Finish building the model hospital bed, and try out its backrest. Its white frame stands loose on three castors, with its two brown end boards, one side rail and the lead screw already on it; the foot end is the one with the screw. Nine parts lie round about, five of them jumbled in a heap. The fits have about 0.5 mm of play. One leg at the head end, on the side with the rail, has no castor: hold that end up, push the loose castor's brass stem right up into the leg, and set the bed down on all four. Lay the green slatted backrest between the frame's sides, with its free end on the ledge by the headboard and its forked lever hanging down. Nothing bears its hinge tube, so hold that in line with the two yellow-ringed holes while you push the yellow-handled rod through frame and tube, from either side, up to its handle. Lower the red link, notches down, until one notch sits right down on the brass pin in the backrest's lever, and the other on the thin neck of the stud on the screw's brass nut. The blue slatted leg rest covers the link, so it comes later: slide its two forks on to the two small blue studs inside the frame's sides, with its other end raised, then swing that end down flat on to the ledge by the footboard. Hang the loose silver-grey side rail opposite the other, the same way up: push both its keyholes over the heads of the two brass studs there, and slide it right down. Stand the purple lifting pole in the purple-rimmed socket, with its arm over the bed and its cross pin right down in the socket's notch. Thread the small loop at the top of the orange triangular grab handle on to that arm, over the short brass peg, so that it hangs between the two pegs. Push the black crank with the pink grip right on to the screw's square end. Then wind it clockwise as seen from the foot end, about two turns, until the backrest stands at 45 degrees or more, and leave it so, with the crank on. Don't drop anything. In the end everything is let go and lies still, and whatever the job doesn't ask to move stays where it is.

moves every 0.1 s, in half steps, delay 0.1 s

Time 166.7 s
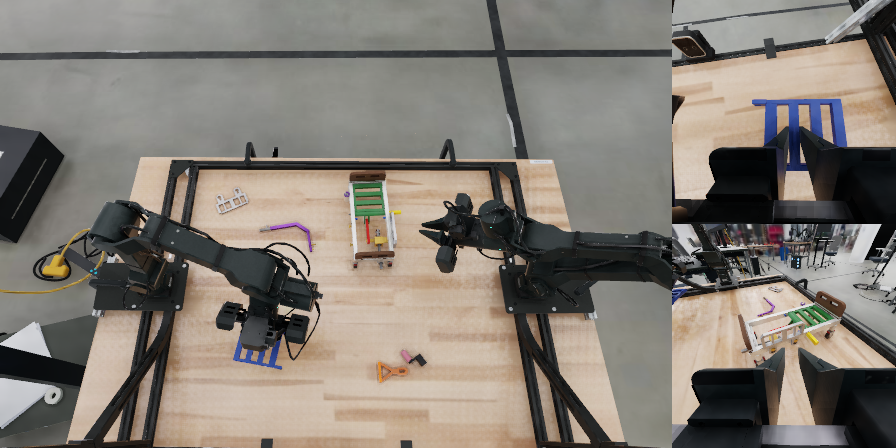C563 R550723358418546535540500592014 L461732293491586450401498513012

L578450584495438508490
L579454586493436509490
L580460587491434508490
L580468587488434507490
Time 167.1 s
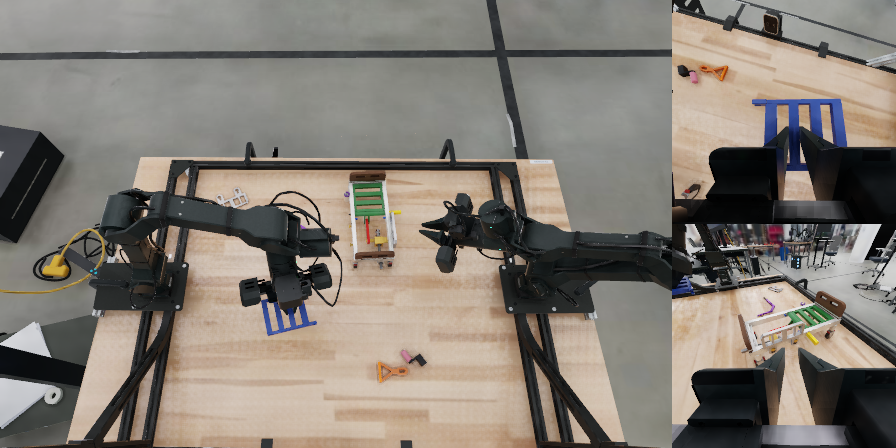C563 R550723358418546535540500592014 L476722310509585448405491470012

L581472589488434507490
L582480591486436508490
L583484592484436507490
L585492591482434506490
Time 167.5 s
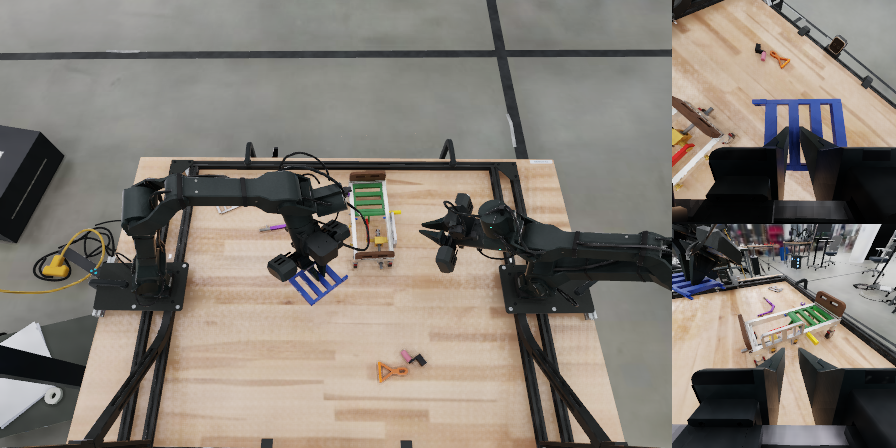C563 R550723358418546535540500592014 L493718328528582450429482432012

L586498593482434506490
L585506591481436504490
L584510594480436502490
L581524589478440502490
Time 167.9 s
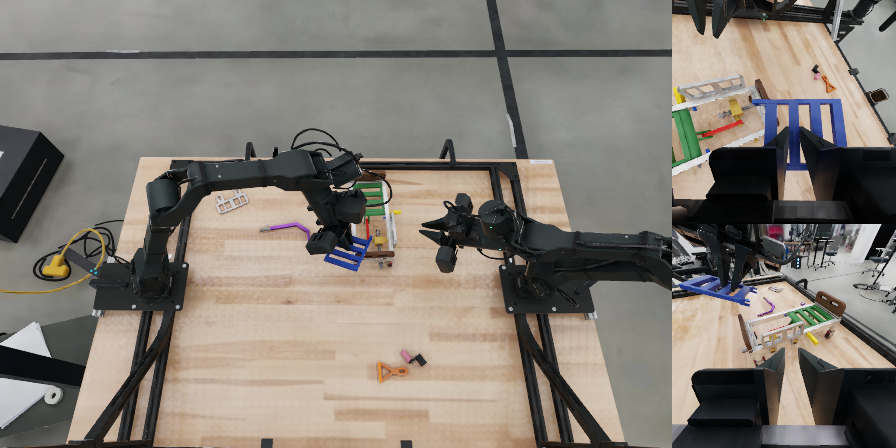C563 R550723358418546535540500592014 L510719347546578457467471410012

L580534587478442502490
L553538557486462499490
L526534529493482500490
L509518507
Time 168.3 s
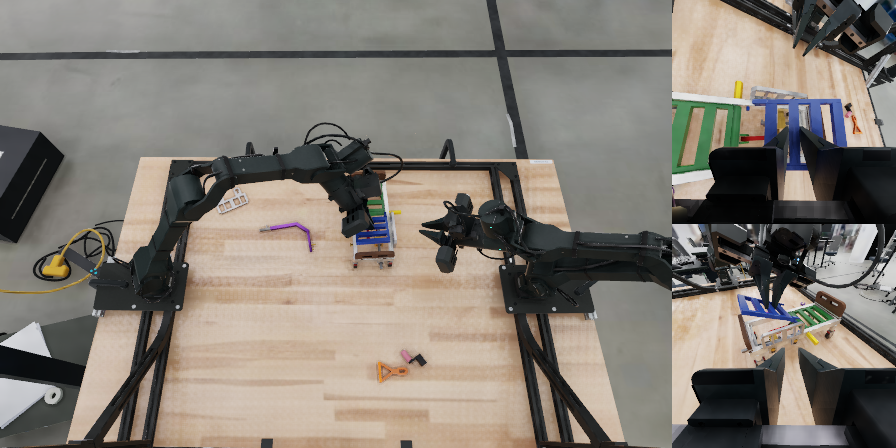C563 R550723358418546535540500592014 L522727361558574466498460409012

L503504501
hold
hold
hold
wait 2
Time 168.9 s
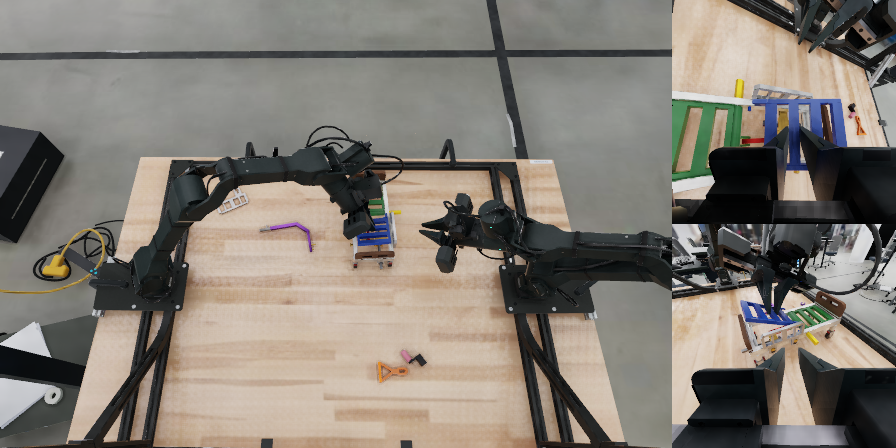C563 R550723358418546535540500592014 L523728361558574466499459409012

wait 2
L500506500
L500508500
L499512498
L499510498
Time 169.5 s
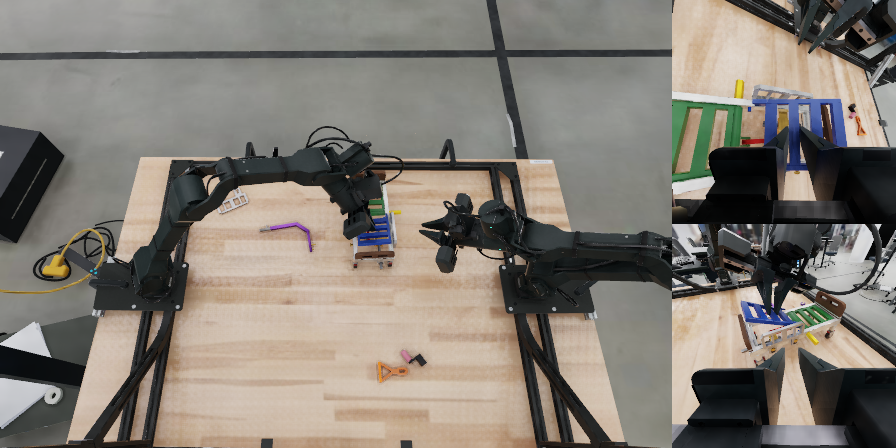C563 R550723358418546535540500592014 L523729361558574466498460409012

L497510499
L496508500499498503490
L497508499499498505490
L500506500500500507490
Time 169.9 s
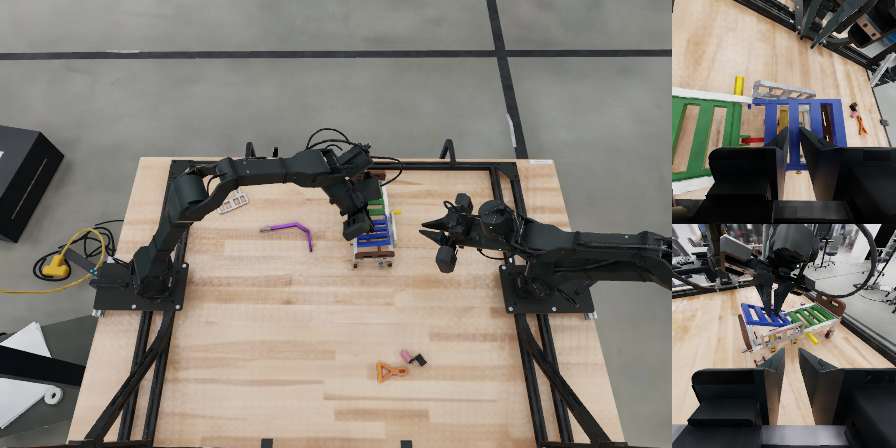C563 R550723358418546535540500592014 L522730361558574466499459409012

L503506501500500507490
L503506501500500507490
L503512501501500509490
L503514501500500512490
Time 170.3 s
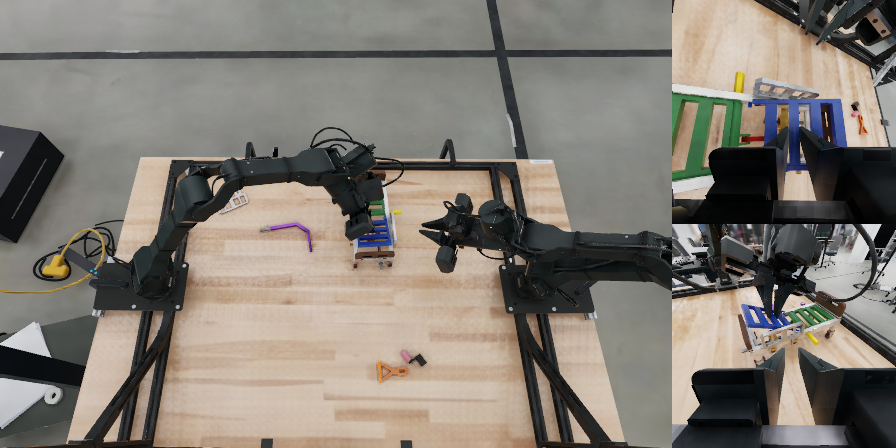C563 R550724358418546535540500592014 L523731361554577466502459409012

L502510499500500507490
hold
hold
hold
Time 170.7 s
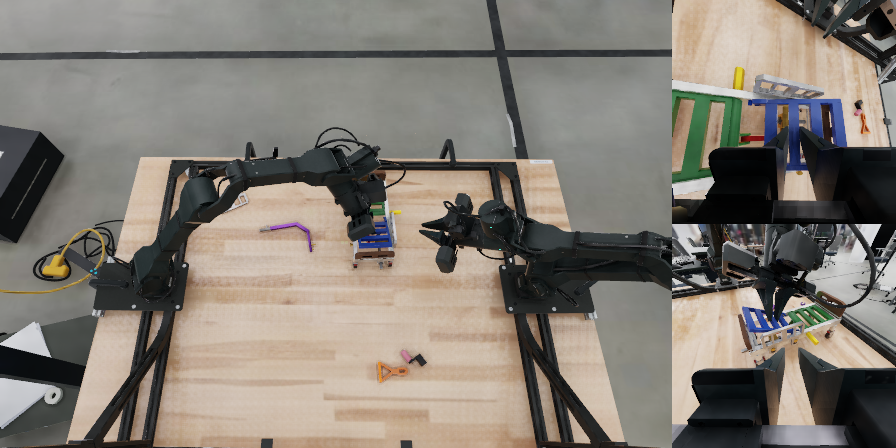C563 R550724358418546535540500592014 L523733361551579466503459409012

hold
L498504501
L499504503
L499502505
L500502507
